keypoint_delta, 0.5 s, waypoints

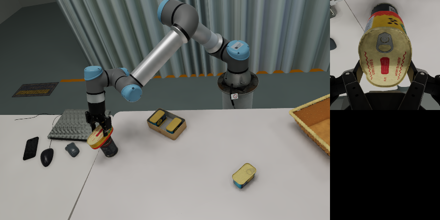R -483 800 717, -21 91 -36, 87 0 -50, 73. Camera 954, -14 70 70, 98 20 0

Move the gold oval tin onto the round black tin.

R500512500536500480464500520
